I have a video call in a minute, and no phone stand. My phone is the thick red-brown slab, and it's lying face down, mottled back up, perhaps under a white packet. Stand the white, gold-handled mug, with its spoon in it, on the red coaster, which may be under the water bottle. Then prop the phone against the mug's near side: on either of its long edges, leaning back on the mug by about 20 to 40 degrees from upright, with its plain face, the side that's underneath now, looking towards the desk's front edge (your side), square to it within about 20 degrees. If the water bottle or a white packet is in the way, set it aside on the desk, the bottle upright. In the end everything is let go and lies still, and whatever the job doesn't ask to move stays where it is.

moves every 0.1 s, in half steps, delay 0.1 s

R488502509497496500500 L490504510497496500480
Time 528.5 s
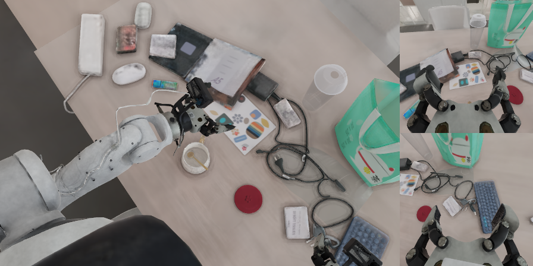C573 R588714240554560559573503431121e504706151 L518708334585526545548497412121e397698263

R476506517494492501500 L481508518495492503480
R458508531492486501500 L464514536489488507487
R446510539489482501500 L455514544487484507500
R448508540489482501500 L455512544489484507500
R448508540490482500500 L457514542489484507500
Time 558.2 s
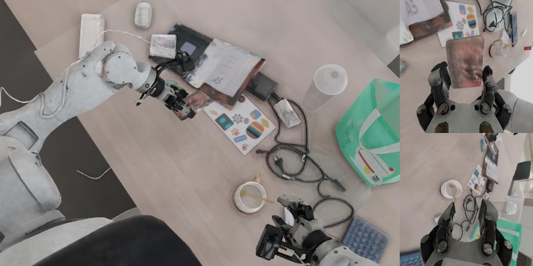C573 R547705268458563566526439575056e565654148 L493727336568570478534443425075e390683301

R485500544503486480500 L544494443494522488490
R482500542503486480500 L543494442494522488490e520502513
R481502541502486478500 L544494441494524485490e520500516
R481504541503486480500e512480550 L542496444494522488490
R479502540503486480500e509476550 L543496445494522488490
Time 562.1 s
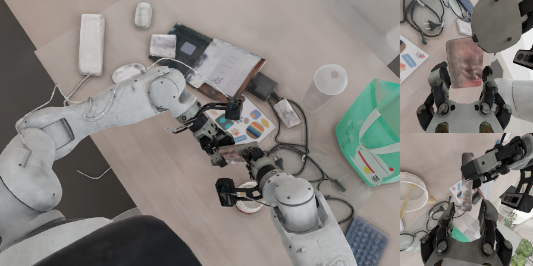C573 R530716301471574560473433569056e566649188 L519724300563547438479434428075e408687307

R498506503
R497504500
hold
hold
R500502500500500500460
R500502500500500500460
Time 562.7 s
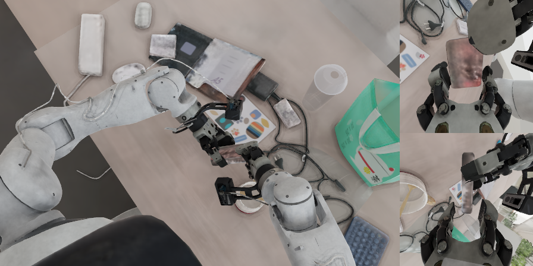C573 R530717302471574560473433569050e566649189 L519724300563547438479434428075e408687307

R500502500502500501460
R499500502502500501476
R498500499500500500480
R498500499500500500480
R498500499500500500480
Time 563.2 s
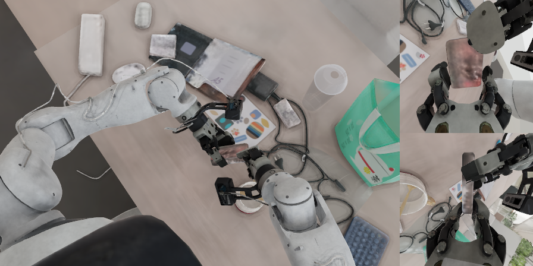C573 R530717302471574561473433569022e566650189 L519724300563547438479433428075e408687307

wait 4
L500500500500500500521
L500500500500500500521
L500500500500500500518
hold
hold
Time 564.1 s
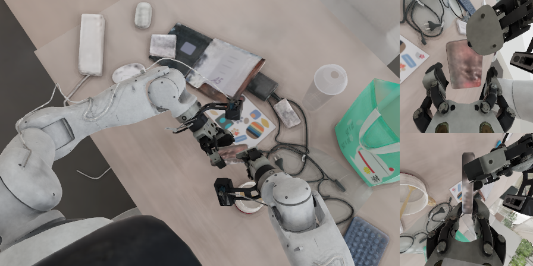C573 R529717302471574560473433569022e566650189 L519723300563547438479433428094e408687307

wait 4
L494494508
L486490515
L468480531
L454474543
L466482534e472466526
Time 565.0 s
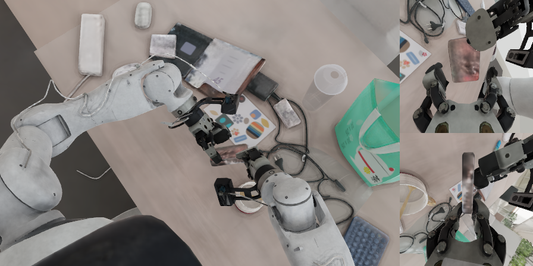C573 R529717302471574560473433569022e566650189 L515720304564546438479433429094e406685308

R501500496499502502490 L467484535e475464529
R501500493495504503490 L458480541
R499500492495504503490 L460482548
R495500483492508507490 L459486549
R494502472489514511490 L455484551e476454527
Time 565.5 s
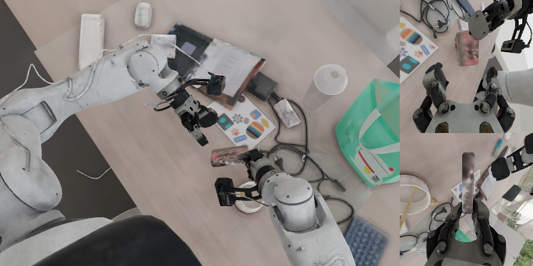C573 R530717300471576559477435572022e566650188 L507714314563546438478433429094e399677314

R494504472489512511490 L459484552e478452528
R493504467485514513490 L459486552
R492506461480520515490 L456484552
R492504471487514513490e505486491 L468488541
R492504468486514515490e507478491 L481492528e492468517
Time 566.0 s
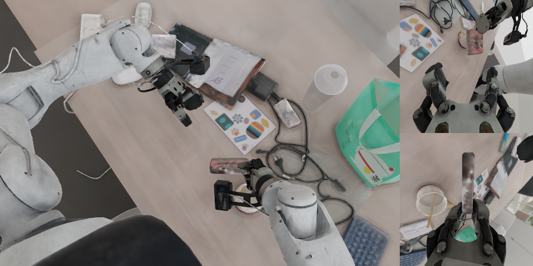C573 R529718293470580553495444582022e567651184 L497710326563546438479433429094e395668319

R498504458479518514490 L484492520e495468516
R495506451476522517490 L486498517
R493504451478522518490 L493502505
R493506451478522518490e508482481
R493508451478522518490e505476484
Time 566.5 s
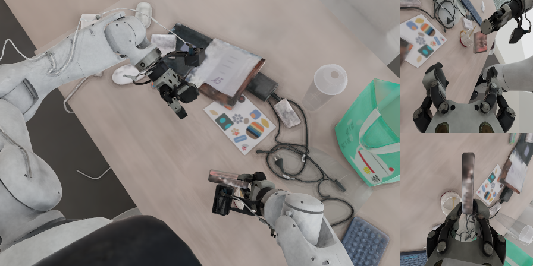C573 R528720282467584543519461590022e568649180 L494708330564546438479434428094e394664321

R497512452476522517490 Le499486507
R496518453476524517490 Le498484509
R493524457478524518490
R493526457477522520490
R493530457475522519490
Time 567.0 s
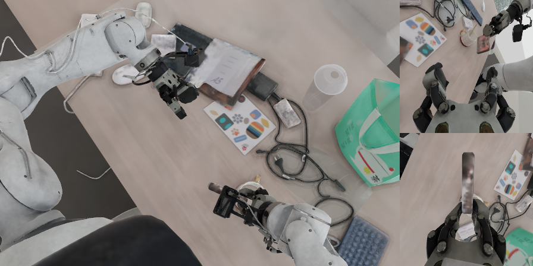C573 R527723271461585534543484589022e569646176 L494709330563547438479433428094e393662322

R496532459475522519490
R496532456477524520490
R496532456477524520490
R495532455475524519490
R495530458475524519490
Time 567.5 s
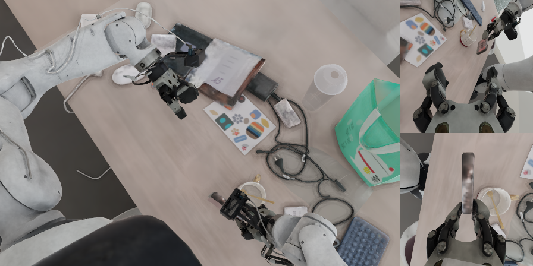C573 R525730261452584525561511578022e569648173 L494709329563547438479433428094e393662322

R496530456477522520490
R496532456477522520490 Le501490506
R502536466478520516490 Le501490506
R505540474482518514490
R512542491488512509490
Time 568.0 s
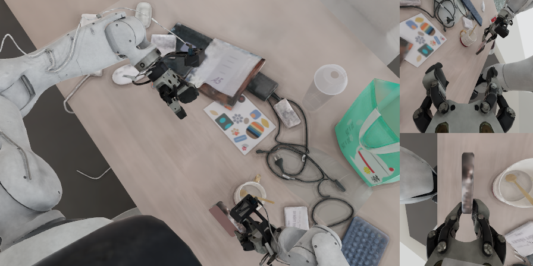C573 R526737252444580520571535560022e569651170 L494708330563547438479433428094e393661322

R513538503493504505490
R511530509
R506522505498502503490
R505518504
R503516505
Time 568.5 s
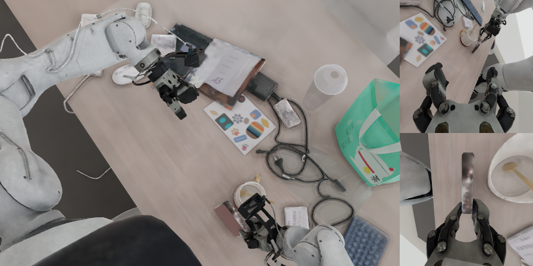C573 R529745253442579519573540555022e568654173 L494709329563547438479433428094e393661322

R503514505
R503512502
R503512502
R500510503
R500510503
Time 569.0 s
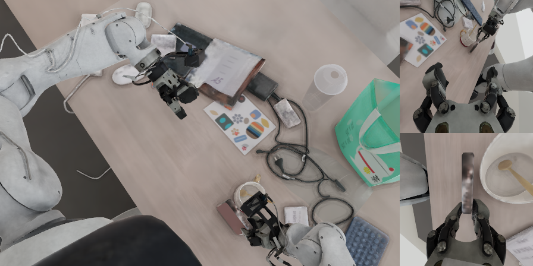C573 R531748254442579519573541555022e567656176 L494709329563547438479433428094e393660322

R500508503
R499506502
R497502500
R496502499
R496502499
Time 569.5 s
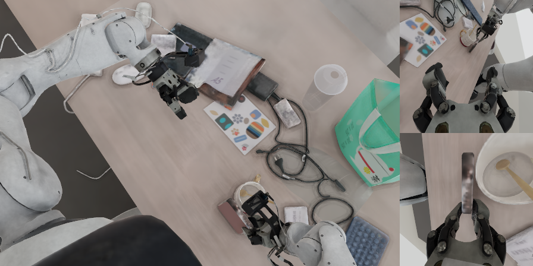C573 R532749255442579518573541555022e567656177 L494709329563547438479433428094e393660322

R496502499
R496502499
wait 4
R500502497500500500520
R500502497500500500520
R501500498500500500517
hold
hold
hold
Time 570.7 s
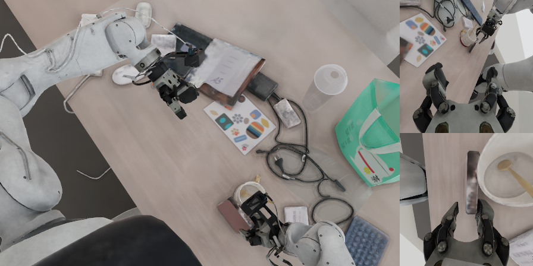C573 R531749255442579518573541555040e567657176 L494709329563547438479433428094e393660322

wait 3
R504496495
R509492492
R524484483
R531476476
R540462468
R540450462
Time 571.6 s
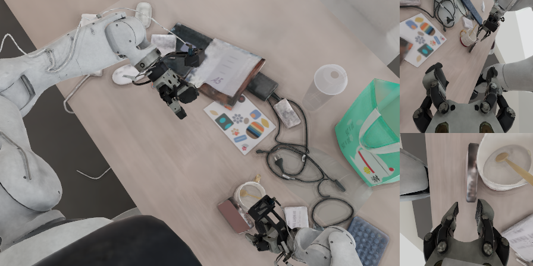C573 R536745251441579518572541556040e568653172 L494709329563547438479433428094e393660322

R541432461
R538420461
R532418469
R525422474e499470453
R516442482e497484465
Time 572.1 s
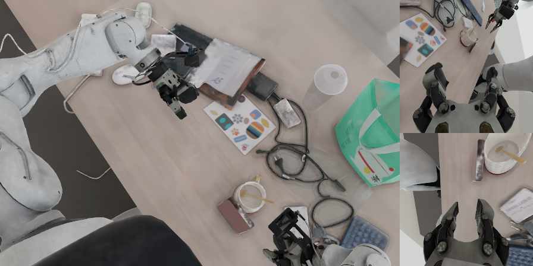C573 R545727241441579518572541555040e569644161 L494709329563547438479433428094e393660322

R511460493
R504480498
R502492501
hold
hold
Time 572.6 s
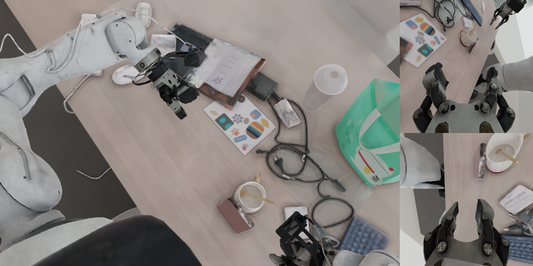C573 R546721239442579518573541555040e569641156 L494709329563547438479433428094e393660322

hold
hold
hold
hold
hold
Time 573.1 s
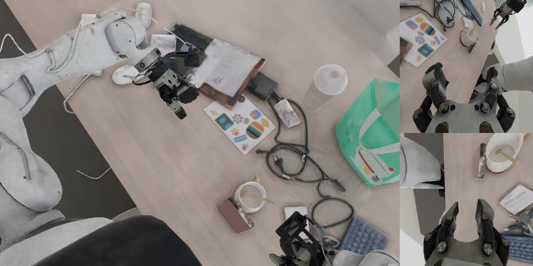C573 R546721239442579518573541555040e569641156 L494709329563547438479433428094e393660322

hold
hold
hold
hold
hold
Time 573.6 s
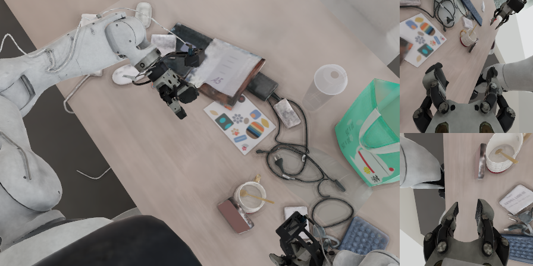C573 R546721239442579519573541555040e569641156 L494709329563547438479433428094e393660322

done
